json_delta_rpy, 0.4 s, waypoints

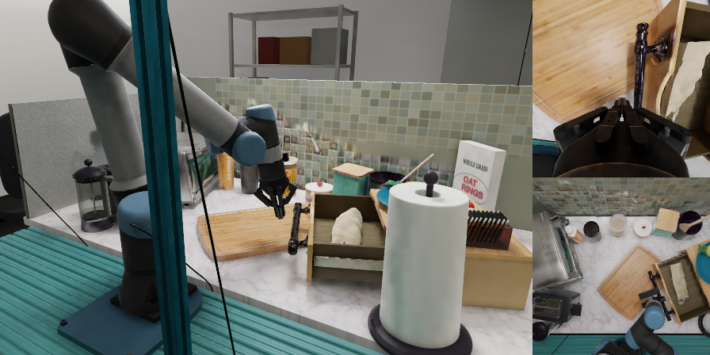R 356 -140 119, 7 -18 -98, 36 -91 20, 1. Camera -510 -578 527, 83 46 -30, 49 -87 0

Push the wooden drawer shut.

{"arm": {"position": {"x": 3.6, "y": -8.1, "z": -16.1}, "grip": 0.00}}
